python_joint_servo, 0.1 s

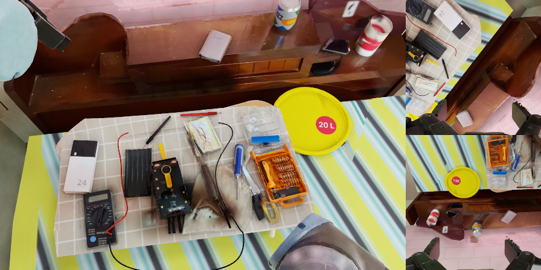R joints 45 -126 111 -96 -71 -40, 376 -370 504, 47 -1 -88, 1 100 -1, 88. L joints 68 -97 112 -122 -98 29, 500 213 357, 23 -22 -95, 77 63 4, 87. Camera 70 -3 840, 41 -6 -91, -7 -100 3
right.servo_j([0.781, -2.205, 1.937, -1.683, -1.244, -0.705])
right.gripper.move(0.088)
left.servo_j([1.195, -1.695, 1.950, -2.129, -1.704, 0.507])
left.gripper.move(0.087)

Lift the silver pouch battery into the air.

left.servo_j([1.166, -1.528, 1.946, -2.238, -1.792, 0.755])
left.gripper.move(0.088)
